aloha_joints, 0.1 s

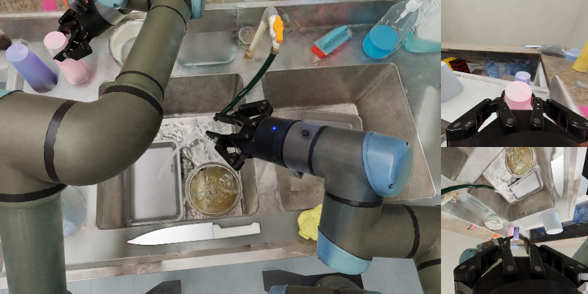R joints 82 -121 138 -140 -45 -49, 387 21 617, 47 65 -60, -82 57 -2, 36. L joints 75 -41 57 -63 -40 40, 713 412 450, -23 85 -47, 97 26 0, 58. Camera 163 59 1175, 31 -7 -95, -10 -99 4
[1.316, -0.722, 1.003, -1.105, -0.706, 0.698, 0.66, 1.423, -2.104, 2.403, -2.440, -0.779, -0.863, 0.42]

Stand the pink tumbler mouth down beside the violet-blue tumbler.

[1.316, -0.724, 1.010, -1.113, -0.706, 0.703, 0.20, 1.423, -2.104, 2.403, -2.440, -0.779, -0.863, 0.41]
